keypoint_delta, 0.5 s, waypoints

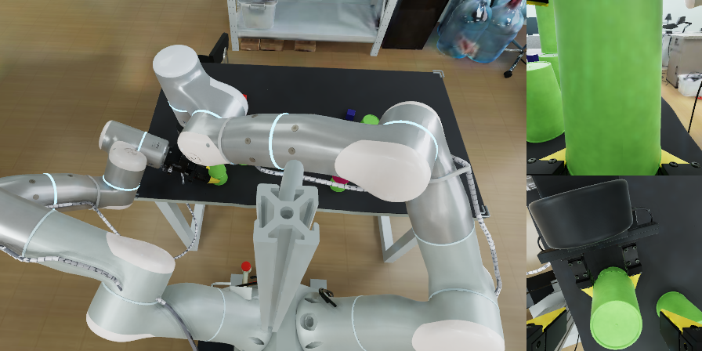R -163 822 551, 0 100 0, 39 0 92, 72. L -162 931 554, 91 39 -14, -15 0 -99, 54. Camera 962, 0 86 51, 100 0 0

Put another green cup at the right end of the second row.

R503527501516501528492501470 L499501501502498506501499492
